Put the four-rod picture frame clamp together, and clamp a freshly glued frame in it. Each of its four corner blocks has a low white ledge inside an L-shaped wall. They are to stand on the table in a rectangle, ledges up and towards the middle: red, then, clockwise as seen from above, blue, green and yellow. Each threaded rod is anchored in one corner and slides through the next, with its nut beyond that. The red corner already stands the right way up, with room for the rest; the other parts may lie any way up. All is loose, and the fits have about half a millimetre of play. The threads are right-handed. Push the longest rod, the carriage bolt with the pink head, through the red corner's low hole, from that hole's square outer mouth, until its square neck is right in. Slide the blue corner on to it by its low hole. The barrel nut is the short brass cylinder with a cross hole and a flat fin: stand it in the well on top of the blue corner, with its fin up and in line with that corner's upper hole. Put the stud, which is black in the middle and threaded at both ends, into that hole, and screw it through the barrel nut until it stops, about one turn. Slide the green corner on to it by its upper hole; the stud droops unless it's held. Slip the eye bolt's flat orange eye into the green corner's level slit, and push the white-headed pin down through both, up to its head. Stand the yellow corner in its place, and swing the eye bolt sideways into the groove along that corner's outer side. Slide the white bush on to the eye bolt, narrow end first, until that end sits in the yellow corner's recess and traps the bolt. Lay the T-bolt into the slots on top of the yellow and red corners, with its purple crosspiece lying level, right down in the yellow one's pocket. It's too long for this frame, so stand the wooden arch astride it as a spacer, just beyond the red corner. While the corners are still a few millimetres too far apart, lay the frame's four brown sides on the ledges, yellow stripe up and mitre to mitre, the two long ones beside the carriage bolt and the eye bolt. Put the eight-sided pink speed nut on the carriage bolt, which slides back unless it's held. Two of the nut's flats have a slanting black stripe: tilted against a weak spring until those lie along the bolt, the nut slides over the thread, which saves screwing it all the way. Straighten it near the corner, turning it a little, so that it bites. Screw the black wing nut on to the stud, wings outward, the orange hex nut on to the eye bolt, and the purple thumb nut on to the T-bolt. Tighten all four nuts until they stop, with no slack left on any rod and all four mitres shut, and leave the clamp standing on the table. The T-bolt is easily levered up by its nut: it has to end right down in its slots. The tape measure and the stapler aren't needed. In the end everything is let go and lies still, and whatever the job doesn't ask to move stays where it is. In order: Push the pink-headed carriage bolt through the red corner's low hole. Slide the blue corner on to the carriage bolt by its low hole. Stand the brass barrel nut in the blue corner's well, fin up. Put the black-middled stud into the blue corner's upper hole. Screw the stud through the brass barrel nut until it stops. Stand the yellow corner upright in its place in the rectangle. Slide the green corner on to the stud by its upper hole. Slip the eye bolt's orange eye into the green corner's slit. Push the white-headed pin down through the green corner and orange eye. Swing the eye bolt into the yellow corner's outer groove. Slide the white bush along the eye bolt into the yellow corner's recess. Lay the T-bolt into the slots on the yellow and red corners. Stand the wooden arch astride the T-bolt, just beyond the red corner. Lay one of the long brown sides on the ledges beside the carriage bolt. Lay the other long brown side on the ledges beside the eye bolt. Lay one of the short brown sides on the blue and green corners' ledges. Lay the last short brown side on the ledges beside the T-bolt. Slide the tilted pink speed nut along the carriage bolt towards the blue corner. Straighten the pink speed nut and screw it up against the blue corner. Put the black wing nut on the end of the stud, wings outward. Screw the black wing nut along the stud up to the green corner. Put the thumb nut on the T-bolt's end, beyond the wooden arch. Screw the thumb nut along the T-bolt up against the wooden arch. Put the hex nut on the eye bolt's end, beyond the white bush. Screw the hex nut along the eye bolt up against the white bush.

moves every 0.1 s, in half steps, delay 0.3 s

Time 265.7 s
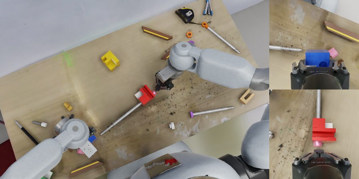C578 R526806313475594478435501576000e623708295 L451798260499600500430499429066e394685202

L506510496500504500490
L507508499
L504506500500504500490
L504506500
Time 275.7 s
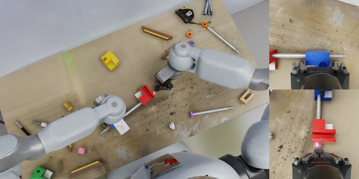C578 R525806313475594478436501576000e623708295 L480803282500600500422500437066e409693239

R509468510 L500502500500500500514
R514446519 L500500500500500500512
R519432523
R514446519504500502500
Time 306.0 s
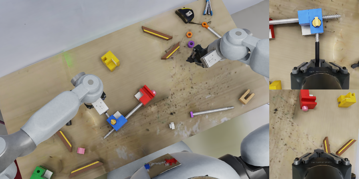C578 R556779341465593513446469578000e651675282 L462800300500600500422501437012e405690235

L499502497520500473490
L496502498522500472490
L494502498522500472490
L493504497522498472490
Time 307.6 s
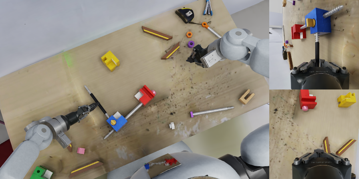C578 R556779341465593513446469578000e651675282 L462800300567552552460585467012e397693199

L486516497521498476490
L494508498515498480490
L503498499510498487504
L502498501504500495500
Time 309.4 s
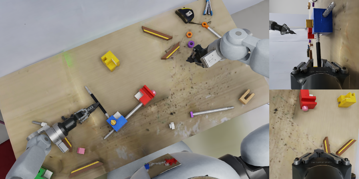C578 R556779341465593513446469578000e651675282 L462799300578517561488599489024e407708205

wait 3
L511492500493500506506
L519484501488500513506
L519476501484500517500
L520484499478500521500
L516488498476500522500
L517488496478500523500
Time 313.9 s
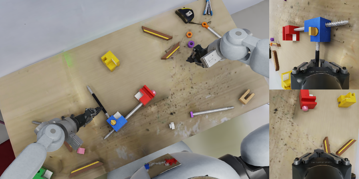C578 R556779341465593513446469578000e651675282 L466801294554570547452572450012e396691193

L487516495522498477504
L487516495521498476500
L491516496521498476500
L491514496522498477500
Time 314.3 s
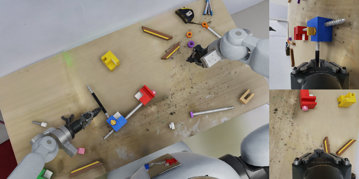C578 R556779341465593513446469578000e651675282 L465800294565547560468588465012e399697190

L500506496518498482500
L505500498512498487500
L505500498504498495518
L503502499500500500518
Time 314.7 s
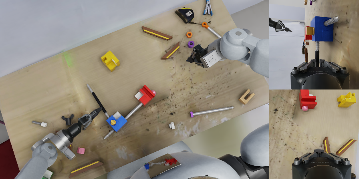C578 R556779341465593513446469578000e651675282 L465800295571522567487597482012e405706193

L502500501500500500514
hold
hold
hold
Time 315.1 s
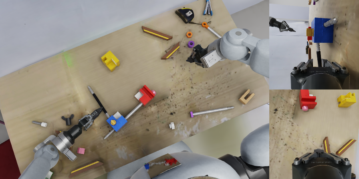C578 R556779341465593513446469578000e651675282 L466800294571518568490598485026e407709194

hold
L507492503496500505500
L514484503489500511500
L514478503482502518500
L514482503478504523500
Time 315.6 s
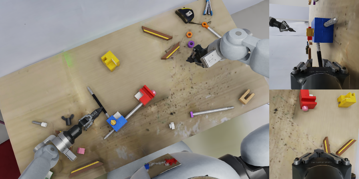C578 R556779341465593513446469578000e651675282 L466800294571518568490598485030e407709194

L513482505478504523500e479460476
L514486503478502523500e484468481
L512488503478502523500
L509488504478504523500
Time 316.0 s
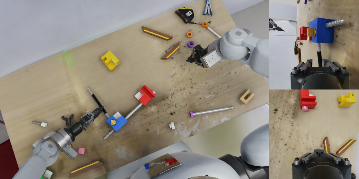C578 R556779341465593513446469578000e651675282 L466800294567541563474591469030e400699190

L505490504477502525500
L503492503477502525500
L506494502477504525500
L505496504477502525500
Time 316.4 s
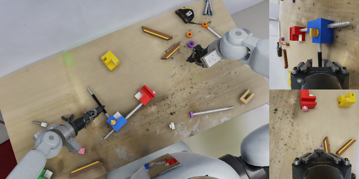C578 R556779341465593513446469578000e651675282 L467800295557564552457577453030e398694189

L507494505477502525500
L503496503477504525500
L505494504488502513500e510518523
L506498502e506512500
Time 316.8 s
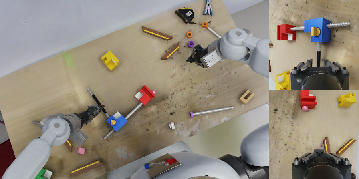C578 R556779341465593513446469578000e651675282 L466801294542583537443556440030e397693194

L500504496
hold
hold
L496502498488502513500
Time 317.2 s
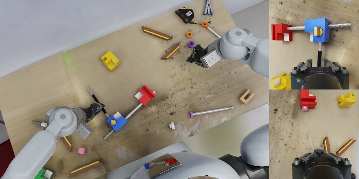C578 R556779341465593513446469578000e651675282 L466800295536588531439547436030e398696199

L494504498477502525500
L504498506477502525500
L500502500475502524500
L498504495481502520500
L498502495487500516500
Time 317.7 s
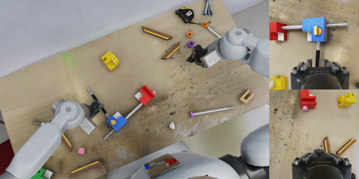C578 R556779341465593513446469578000e651675282 L465801294525595520434532432030e400698206

L497504492493500508500
hold
hold
hold
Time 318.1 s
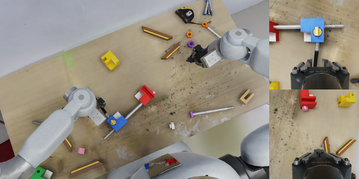C578 R556779341465593513446469578000e651675282 L465802293512599508430514430030e404701217

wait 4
L499500502493500506500
L498500506489500511500
L501500509484502517500
L493502501477502525500
L495500507477502525500e540486597
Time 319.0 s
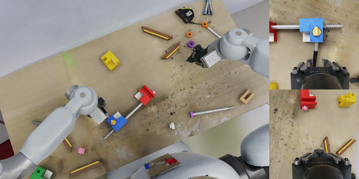C578 R556779341465593513446469578000e651675282 L465802293509599504429509430030e406701221

L489500506477500525500e540474597
L480500507478500528500
L487500505476502527500
L493500501476502527500e565426620
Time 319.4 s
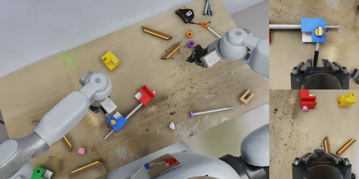C578 R556779341465593513446469578000e651675282 L465802293496599490428490431030e412702235

L488498508477502530500
L494500500481500525500
L502500496488500519500e567464558
L499500497495500511500
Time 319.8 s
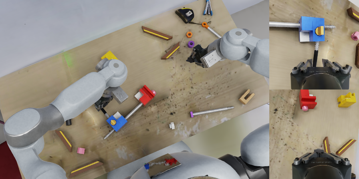C578 R556779341465593513446469578000e651675282 L464801293475592470432461437030e425691258

L498500506
L497500501500500500494
L500500500500500500494
L502500501500500500488
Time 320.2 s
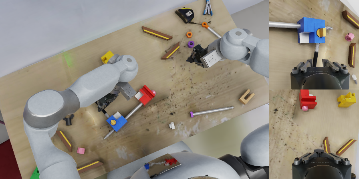C578 R556779341465593513446469578000e651675282 L464802292466587463437450441030e437685269

L502500501500500500488
L503498499500500500488
L503498499500500500491
L503500499500500500494
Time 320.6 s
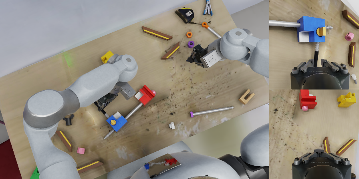C578 R556779341465593513446469578000e651675282 L464802292466586463437450440020e437685269

hold
hold
hold
L504498495505500493500
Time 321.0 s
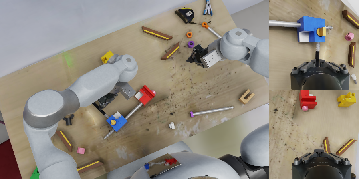C578 R556779341465593513446469578000e651675282 L464802293466587463437450440010e436685269

L507496492512500487500
L509496493519500480500e442456478
L510498491521502474500e429452467
L507498492524502473500
L507500492524502473500
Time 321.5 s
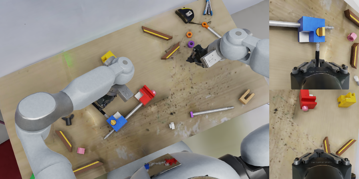C578 R556779341465593513446469578000e651675282 L464801292470589467436455438010e432683267

L507502492525502471500
L509502495525500471500
L509504495525500471500
L508504497527500472500
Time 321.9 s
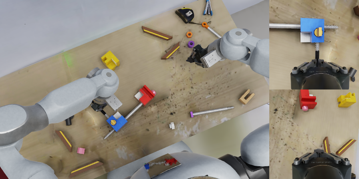C578 R556779341465593513446469578000e651675282 L464801293487598484430480432007e417676257

L506506496527500472500
L505508489522500472500
L502508486522500472500
L498506488522500472500e469512412
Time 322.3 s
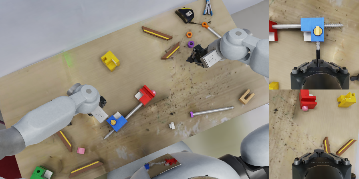C578 R556779341465593513446469578000e651675282 L465801294511599507429513430005e402674238

L496506490521498474500
L495508491523498475500
L494508493523498475500
L494506493521498474500
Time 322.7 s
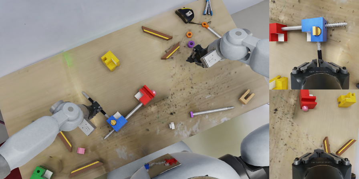C578 R556779341465593513446469578000e651675282 L465801294531592526435540436004e395675221

L497504497517498481500
L500500500512498486500
L500500500507500494526
L496502498502500501526
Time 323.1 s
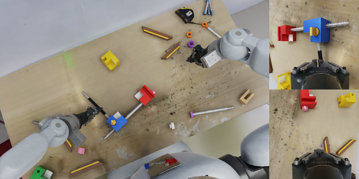C578 R556779341465593513446469578000e651675282 L466801294547578541446563444004e392677210

L495504496499500502518
L492512488497500503506
L490514487
L490514487
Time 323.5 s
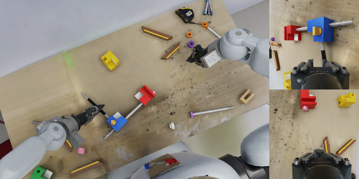C578 R556779341465593513446469578000e651675282 L467799296551573546450569448026e392678208

L490514487
L490514487
L491514485
L491514485
L490514487
L491514485
L491514485
L490514487
L490514487
L491514485
L491514485
L490514487
L491514485
L491514485
R476504479497498501540 L494498489495500502506
R453508461493496501540 L495482491495500502506
R455506462493494501540 L500480496
R458504465493494501534 L499484502494502504500
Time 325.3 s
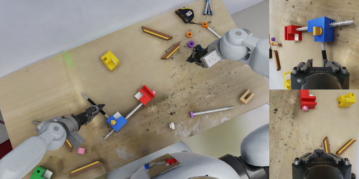C578 R556779341465593513446469578004e651676283 L467799296551573545449568447029e392678208

R452508459491496501521 L496486505488502508500
R441510450488494502511 L497480514487500510500
R460506466493496501500 L503484510491502505500
R461506469495496502500 L501490509491502507500
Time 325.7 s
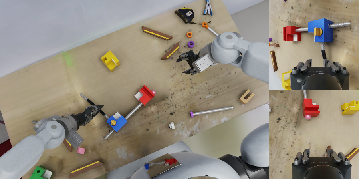C578 R549780334465593508444472578050e649680284 L465797294549576542448565444034e391676207

R452510459491496501500 L491500505483500510500
R441510448488494502500e469552507 L495494511483502510500
R460504466493496501500e478538502 L494496510491502507500
R461506464493496501500 L494496510491500507500e504504517
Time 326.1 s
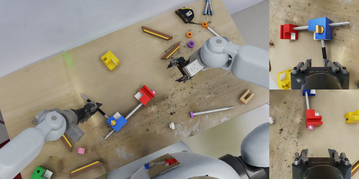C578 R540782326464593501442477578061e645687287 L464795295544583534444555439034e391673210

R453510457491496501500 L490500504485500511500e508504527
R442512450490494503500 L495496511485502511500
R463508470493496501500 L494496508489500506500
R465510469494496500500 L494496510488500508500
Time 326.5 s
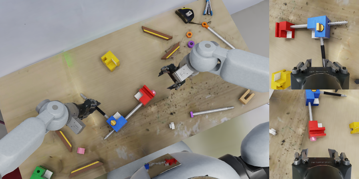C578 R531784318464593494440482578061e640695288 L462795296539589525440545433034e392673215

R455512462492496499500 L489498506485500511500
R445512449488496502500 L492494514485502511500
R463508470493498501500e471536497 L490498509490500509500
R465510469494496500500e467536495 L494498510490500509500
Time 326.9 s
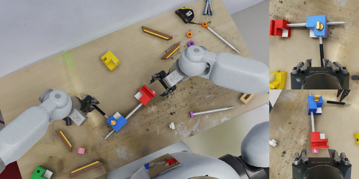C578 R521787308464592487437487577061e633702290 L461795297532594513437531429034e395672223

R452512459491496501500 L490500504483500510500
R445514449488496502500 L491496511483502510500
R465508469493496501500 L489498511490500509500
R465508469494496500500 L493496506490500509500
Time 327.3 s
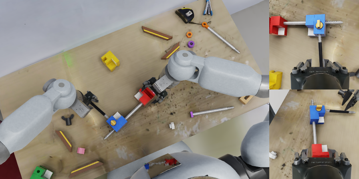C578 R512788301464591480435491576061e626709291 L459794297525597503435519426034e397672231

R455510462492496499500 L496496498485500509500e518508529
R451510456491496501500 L499496502487500510500e518510529
R464510468493496501500 L499498502489500506500
R470508473494498500500
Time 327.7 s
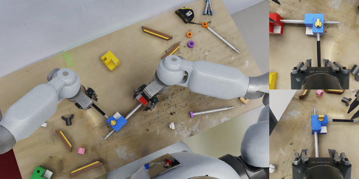C578 R503790292464590474433495574061e618715291 L458794298519598493434507425034e401672238

R474504479 L498500504
R479502483496498500500
R485502485
R487504490
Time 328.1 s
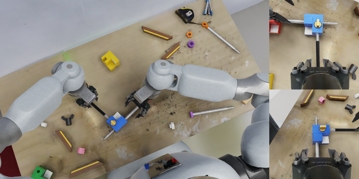C578 R496792285465588468432499573061e611719292 L457794298515598486434500425034e404673243

R489502491
R490502492498498499500
R490502494
R492502494
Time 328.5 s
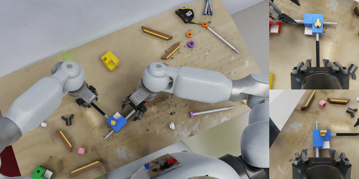C578 R493792282465587466431500573061e608721292 L457794298515598486434500425034e404673243

R492502493
R493502495497500501500
R495500496
hold
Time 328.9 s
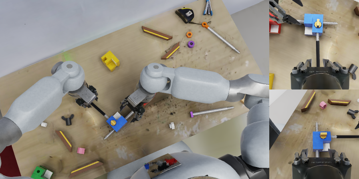C578 R491793281465587465430501572061e606722292 L457794298515598486434500425034e404673243

hold
hold
R490522492500498500500 L500520494500498500500
R484538487 L500538489
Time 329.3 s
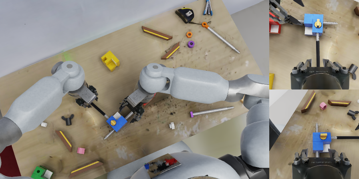C578 R491793280465587465430501572061e605722292 L458794298515598486434500425034e404673243

R491534485 L498534488
R494528489 L498524495499496502500
R493526491 L499520497
R494524489 L500520496
R495520491 L497516497
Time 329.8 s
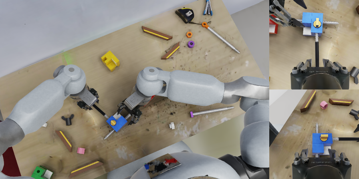C578 R488798278465587464430501571061e603724290 L458799296515598486434500425034e404675243

R496512494 L498510499
R500506496 L498510499
L498512499
L499512497e500514494
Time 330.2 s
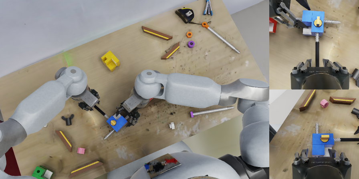C578 R487802277465587464430501571061e601725289 L458802296515598487435499424034e405677243

L499512497e500514494
Re497508490 L500510500
Re497508490 L497510501
L499508502
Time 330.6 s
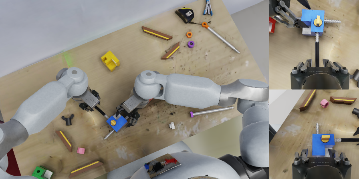C578 R486803276465587464430501571061e601726289 L459804295515598486435499424034e406679243

L497504501
hold
hold
hold
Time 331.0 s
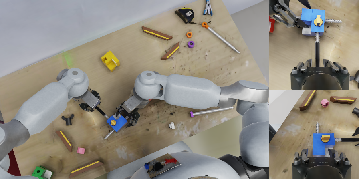C578 R487803276465587464430501571061e601727288 L459805295515598486435499424034e406680243

R500500500500498500460 L500502500500500500466
R500500500500498500460 L500502500500500500466
R499500502500500500460 L500500500500500500478
R500500500501500498464 L498500499500500500488
R500500500501500498464 L498500499500500500488
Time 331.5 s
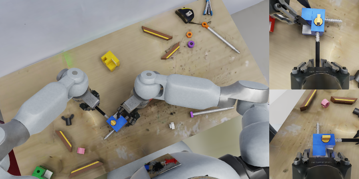C578 R487803276465587464429501571043e601727288 L459806296515598487435499424017e406680243

R500500500500500500464 L498500499500500500488
hold
hold
hold
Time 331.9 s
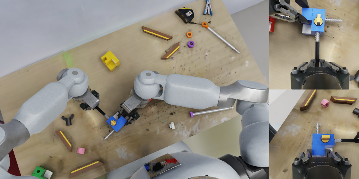C578 R486803276466587464429501571036e601727288 L459806296515598487435500424013e406680243

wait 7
L504494500505502504490
L510486502511506511490
L512482503513508512490
L511482505513508512490
L505484509513508512490
L502484512513508512490
L504490506506504507490
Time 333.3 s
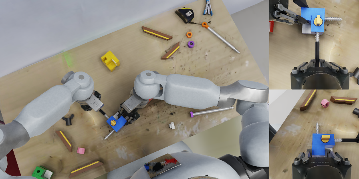C578 R486803276466587464429501571036e601727288 L459804296508599493433500425013e405678243

L508496501
L508498501
L506498500
L506498502
